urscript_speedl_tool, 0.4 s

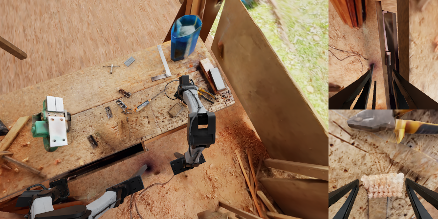R 149 840 305, 17 97 17, 78 -3 -62, 98. L -565 842 -220, -28 96 2, -28 -10 95, 44. Camera 871, 0 96 27, 100 0 0

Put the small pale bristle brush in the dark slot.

speedl(in_tool([-0.003, -0.003, 0.028, 0.00, 0.00, 0.00]), a=5) # right
rq_move(0) # right
speedl(in_tool([0.081, -0.086, -0.091, -0.18, -0.15, 1.06]), a=5) # left
rq_move(140) # left
